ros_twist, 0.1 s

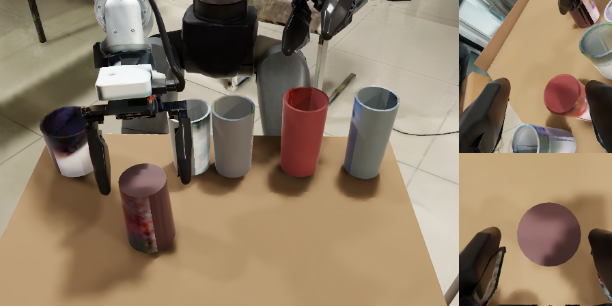R 421 -122 8, 65 4 -76, 4 -100 -1, 71. L 287 73 99, 79 -44 -43, -61 -46 -64, 64. Camera 806 -57 374, -75 5 -66, 8 100 -1

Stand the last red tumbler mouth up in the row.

right_twist: {linear: {x: 0.016, y: 0.000, z: -0.023}, angular: {x: 0.00, y: 0.05, z: -0.03}}
right_gripper: {position: 0.072}
left_twist: {linear: {x: -0.009, y: -0.003, z: 0.001}, angular: {x: -0.28, y: 0.04, z: 0.13}}
left_gripper: {position: 0.064}
